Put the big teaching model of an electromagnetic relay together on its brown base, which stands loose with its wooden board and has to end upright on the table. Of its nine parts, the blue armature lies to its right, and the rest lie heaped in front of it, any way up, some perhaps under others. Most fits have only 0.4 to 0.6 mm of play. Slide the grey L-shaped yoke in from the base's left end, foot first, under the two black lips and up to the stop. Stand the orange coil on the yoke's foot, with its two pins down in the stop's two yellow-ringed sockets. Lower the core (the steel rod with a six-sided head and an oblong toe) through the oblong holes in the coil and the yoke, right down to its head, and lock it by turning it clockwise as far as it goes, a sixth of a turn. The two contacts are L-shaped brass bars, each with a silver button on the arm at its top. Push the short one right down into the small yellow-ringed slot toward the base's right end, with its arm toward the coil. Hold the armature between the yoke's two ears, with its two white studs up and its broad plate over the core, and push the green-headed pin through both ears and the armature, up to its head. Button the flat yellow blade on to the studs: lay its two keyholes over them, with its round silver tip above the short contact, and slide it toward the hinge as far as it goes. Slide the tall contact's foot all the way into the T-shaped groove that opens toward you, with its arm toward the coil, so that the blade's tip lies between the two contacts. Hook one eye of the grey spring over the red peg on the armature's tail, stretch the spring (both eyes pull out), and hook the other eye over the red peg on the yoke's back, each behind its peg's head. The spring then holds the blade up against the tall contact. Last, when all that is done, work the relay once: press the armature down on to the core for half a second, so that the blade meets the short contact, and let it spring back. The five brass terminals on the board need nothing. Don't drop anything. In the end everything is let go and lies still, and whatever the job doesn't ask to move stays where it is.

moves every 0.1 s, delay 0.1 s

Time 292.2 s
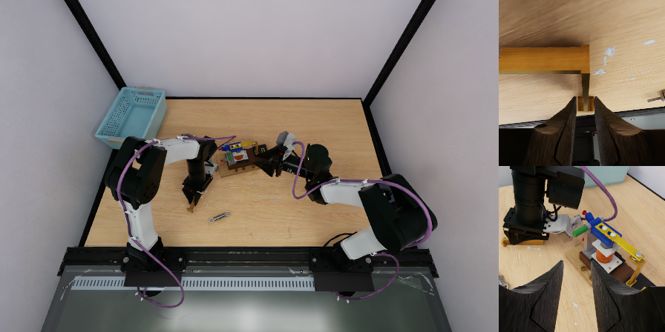C561 R505665352408502539539502592030 L448708328492597475592497461018

L498504497
L499504498
L500502499499501500482
L501501501500501500482
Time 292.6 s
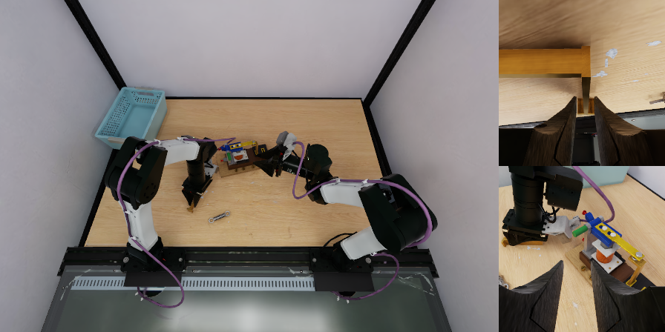C561 R505665352408502539539502592030 L448709328492596474592497460018

L500500501500500500490
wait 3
L500498500
L500497500
L498488497
L497479494499500500496
L497469495
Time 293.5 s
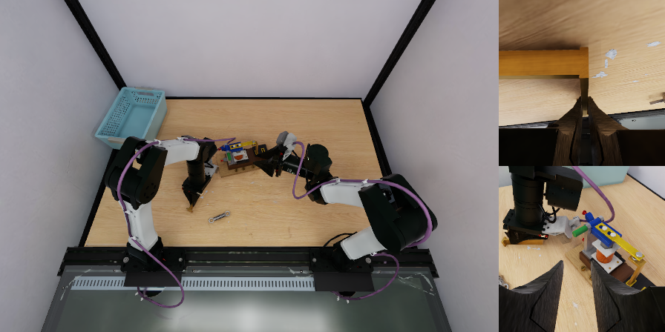C561 R505665352408502539539502592030 L448709328492596474592497460005

L497460496498499501496
L501461502501499500496
L503467507503499499496
L501476504
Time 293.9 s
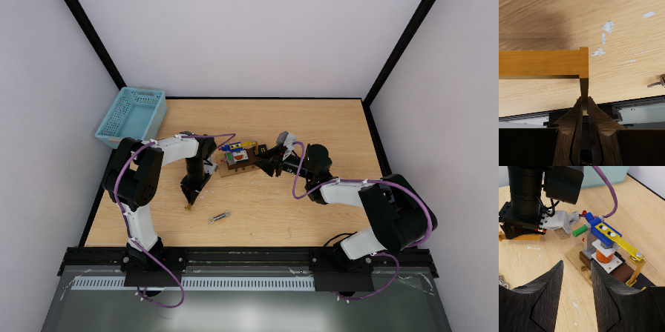C561 R505665352408502539539502592030 L448704327491596472591497460005

L500482500
L499484500
L500485501
L500485501
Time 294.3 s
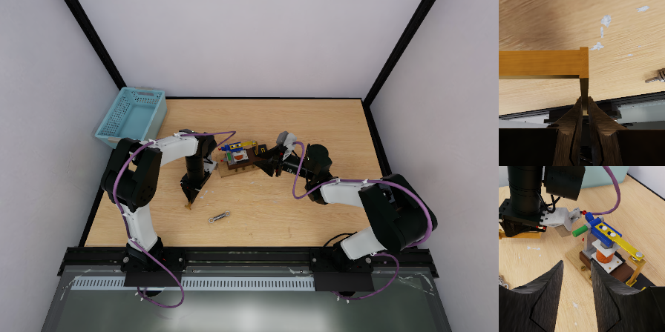C561 R505665352408502539539502592030 L448702328492596473591497460005

L500485501
L500486502
L500490502
L500496501
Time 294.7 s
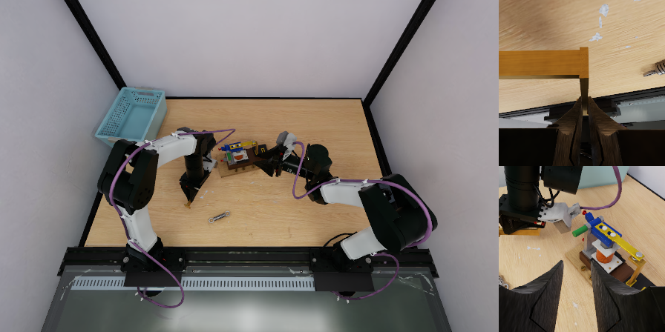C561 R505665352408502539539502592030 L448699328492596475591497460005

hold
hold
L500502500
hold
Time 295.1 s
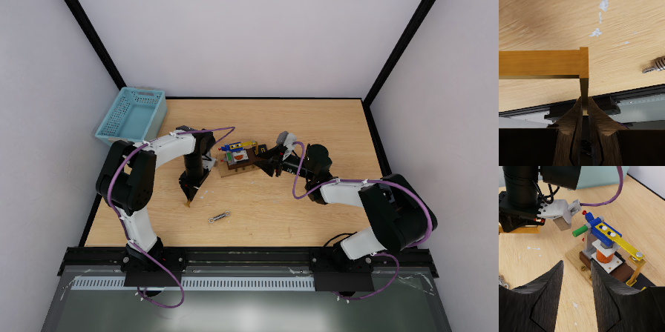C561 R505665352408502539539502592030 L448698328493597475592497460005

L500502500
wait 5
R501492498502499502500 L499499501501497501496
R501484496504497504500 L499497503502494501496
R504464491509492508500 L498492507505487502496
R506444486514488513500 L497486511508481502496
R514424487520486515500 L496479516512475503496
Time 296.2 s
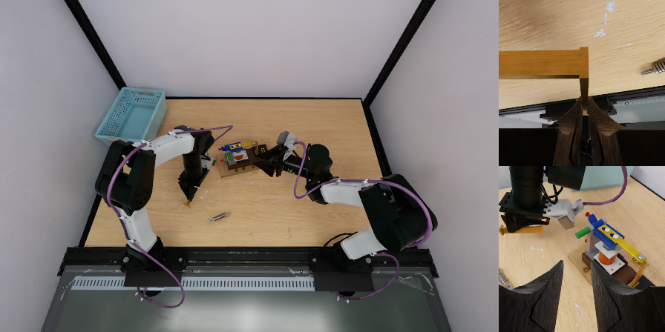C561 R505665352407501537537502593030 L448698328493597475593498465005

R518412487523484515500 L496471521516471502496
R524415496523484510500 L495464524518467502496
R530425503520485505500 L494461525519464501496
R539451517513490497500 L494457525519461500496
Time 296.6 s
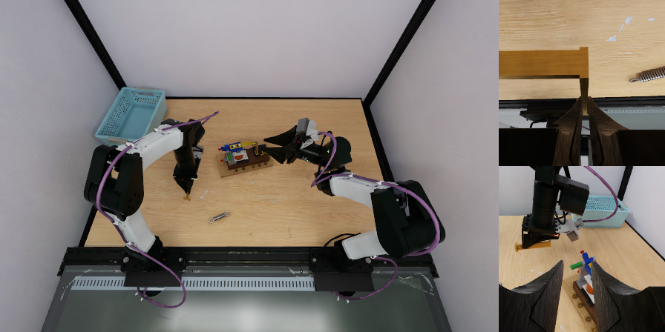C561 R510644352405482525527490596030 L446692333496599484599502490005

R544474528507493492500 L494455525520459499496
R548509537498497489500 L495448525522457497496
R549531540491500488500 L495442525524456495496
R547552532487502490500 L498433524526457492496
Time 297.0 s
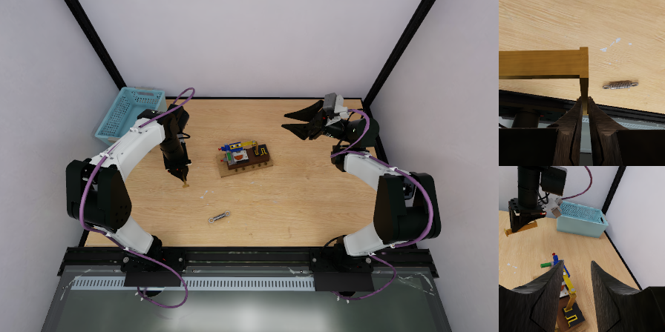C561 R527630364403483519523474594030 L444678341500600504594499534005

R544560524485502491500 L500427522528459490496
R538568512485502493500 L507420518529464487496
R533575503483502495500 L512417513530469484496
R526574492483502497500 L518415507530477483496
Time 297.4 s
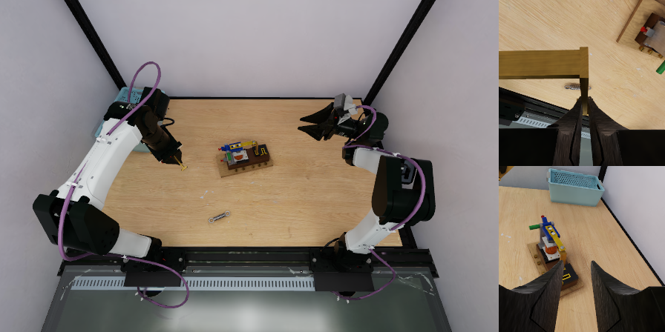C561 R542646373403494525526483595030 L444657346503596529574478564005

R520572484482502499500 L523414502530483482496
R512555484485501500500 L532416497529493483496
R506539486488501501500 L538417495529500484496
R502524490492500501500 L546422497529508488496
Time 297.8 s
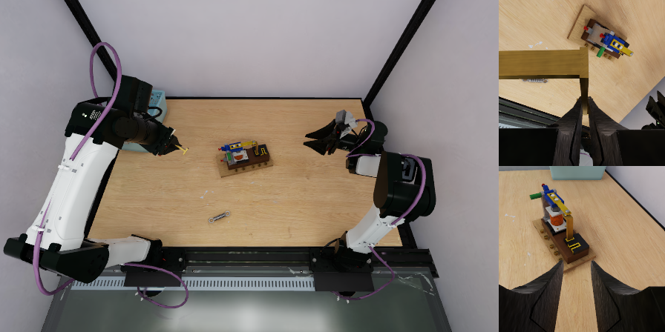C561 R548663370404499529529496596030 L450633344511583554558450564005

R500517492494500501500 L552426499530514491496
R500514494494500501500 L562437507530518496496
R500512494495500501500 L569444515531519499496
R500512494495500501500 L576461529530517503496
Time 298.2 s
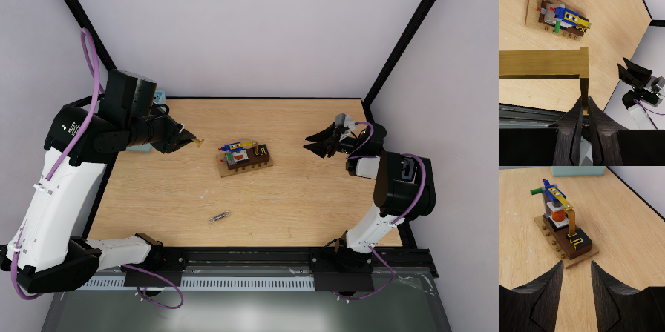C561 R549665370404499529529497596030 L466616338527570567564435542005

R500512494495500501500 L581474538529515507496
R500510496495500501500 L580491544528510510496
R500506498497500501500 L579498546527506511496
R500502499 L572506546527502511496
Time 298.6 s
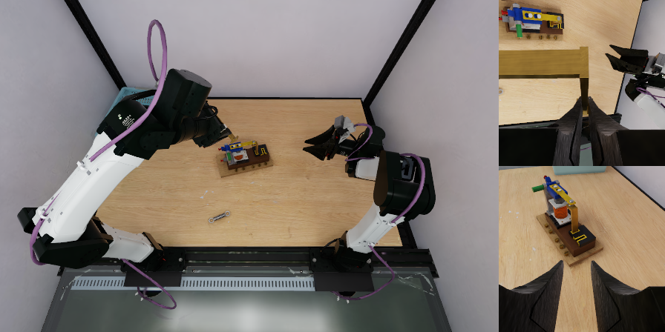C561 R549668368405500530530501595030 L489618344532564570578440519005

L567512546526499511496
L560520546525496511496
R500497500 L555527545524494512496
R500497500 L547537542523491513496
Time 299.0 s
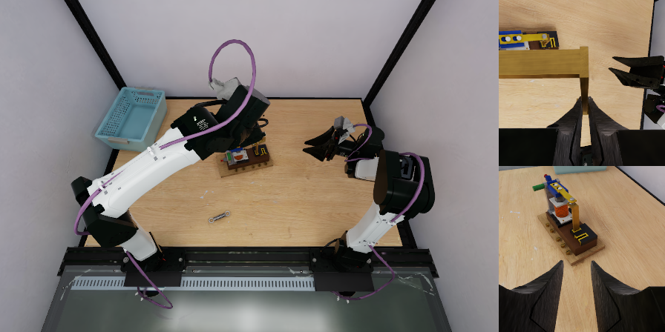C561 R549669368405500530530503595030 L508631353524559577588454508005

R500498500 L541545540522490514496
L532551536522488515496
L525551534522487514496
L516551531522486514496
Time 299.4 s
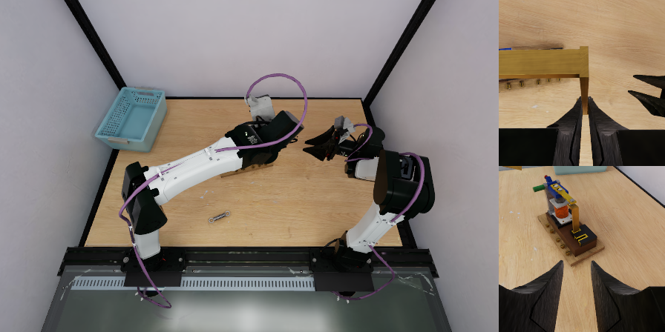C561 R549668368404499530530502596030 L519652362508553584596472509005

L510549528521486514496
L502547524521486513496
L497546521520486513496
L492542518519487512496
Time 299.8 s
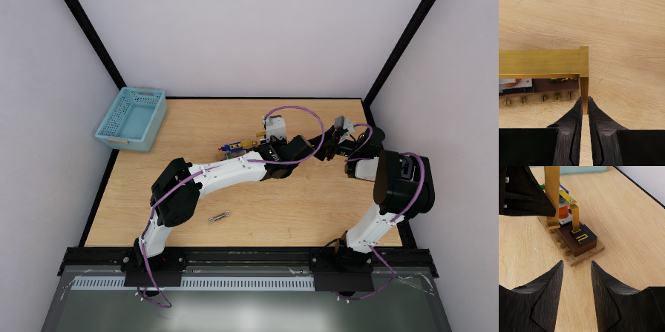C561 R549668368404499530530502596030 L520673368491543590598489515005

L490538517517488511496
L491527515514491507496
L493518514512494504496
L495506513510496502496
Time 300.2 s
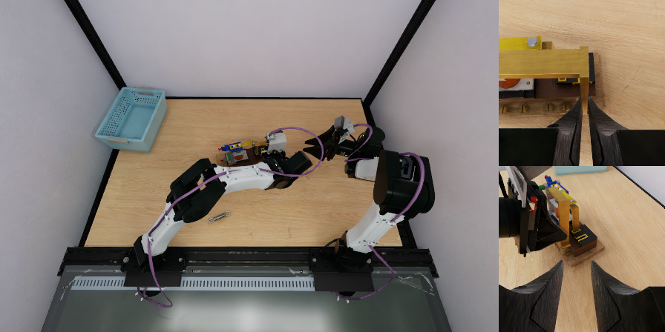C561 R549668368404499530530502596030 L518690372479535591598501522005

L496500512509496500496
L495496511508496500496
L494497509508496500496
L495497507507496501496
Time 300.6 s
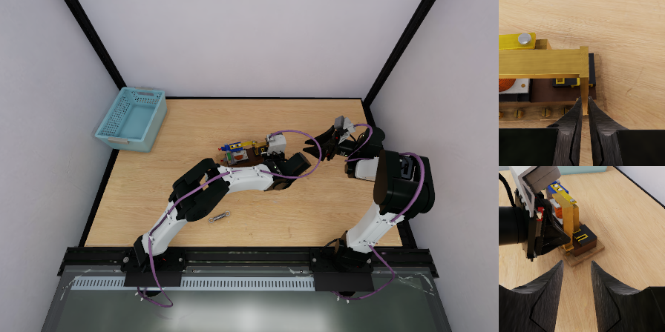C561 R549668368404499530530502596030 L517692373479533592598501522005

L496497505507496501496
L497496504507496501496
L497494504507496501496
L497495504506496500496
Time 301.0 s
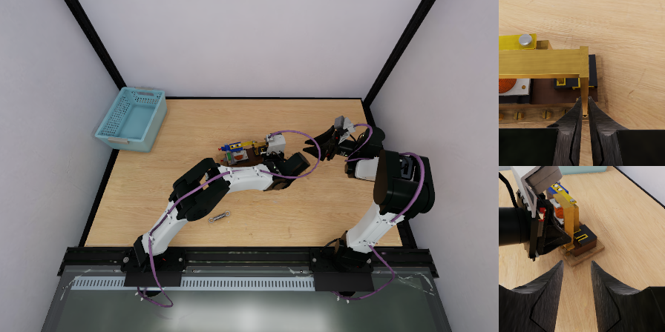C561 R549668368404499530530502596030 L517693374478532592597502522005

L497494504506497500496
L498495504506497500496
L499495503505498500496
L499498501503499500496
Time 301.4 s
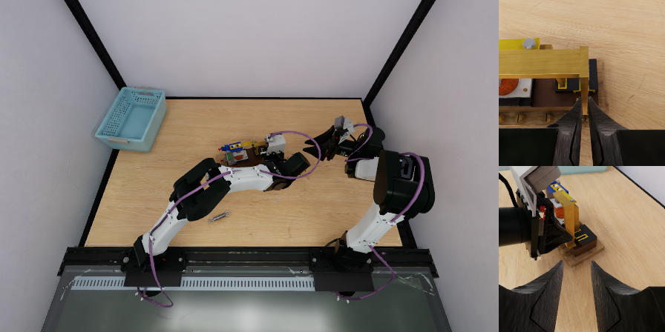C561 R549668368404499530530502596030 L516691375477529593597501524005

hold
hold
hold
hold
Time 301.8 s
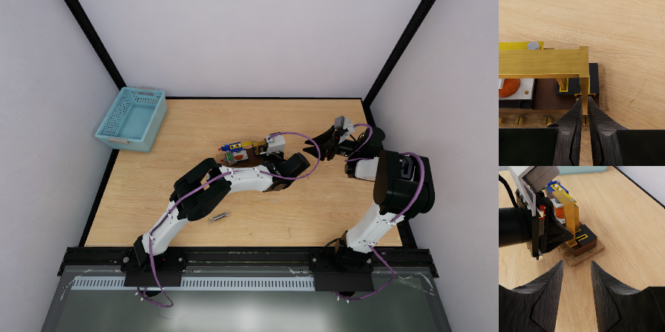C561 R549668368404499530530502596030 L516691375475526593597501525005

hold
L500500500
L500501501500500500496
L501501502
L503502503500501498496
L502503503
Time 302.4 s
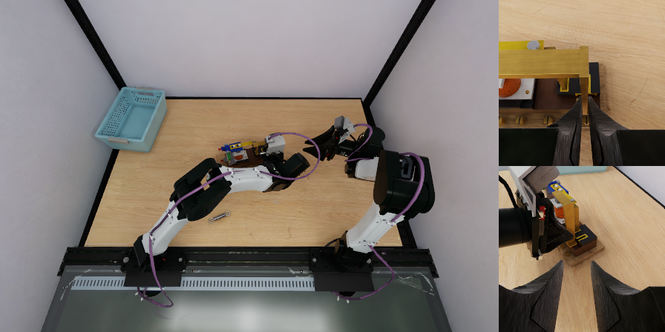C561 R549668368404499530530502596030 L516691375475526593597501525005

L500504503500500500496
L498505503
L496506503500499502496
L498505504500499501496
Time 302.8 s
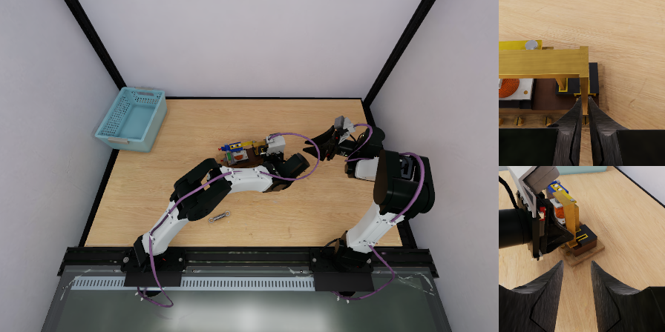C561 R549668368404499530530502596030 L516692375476526593597501525005

L499504504500500500496
L501503505500500499496
L502502505500500497496
L500502505500500498496
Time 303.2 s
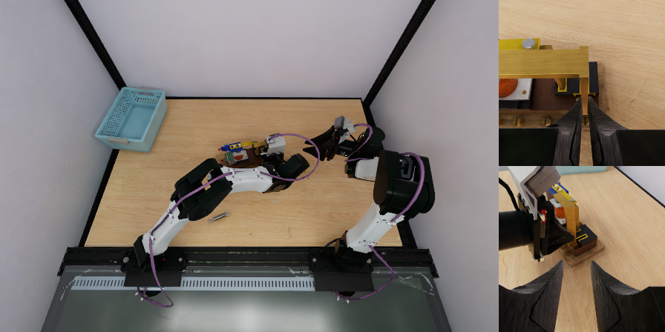C561 R549668368404499530530502596030 L516692376476526594597501525005

L498502505499499500496
L496502504
L495503503499499502496
L497502503
